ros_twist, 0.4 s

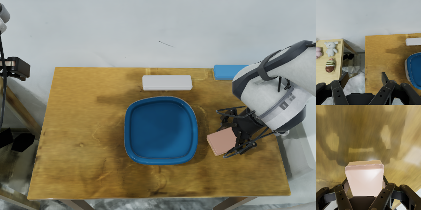R 328 -272 14, -13 38 -92, -95 -33 0, 77. L 353 312 361, 37 4 -93, -2 -100 -4, 81. Camera 4 6 852, 49 -6 -87, -3 -100 5

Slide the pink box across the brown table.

right_twist: {linear: {x: 0.000, y: 0.001, z: -0.002}, angular: {x: 0.00, y: 0.00, z: 0.00}}
right_gripper: {position: 0.037}
left_twist: {linear: {x: 0.009, y: -0.121, z: -0.088}, angular: {x: -0.03, y: 0.37, z: 0.02}}
left_gripper: {position: 0.068}
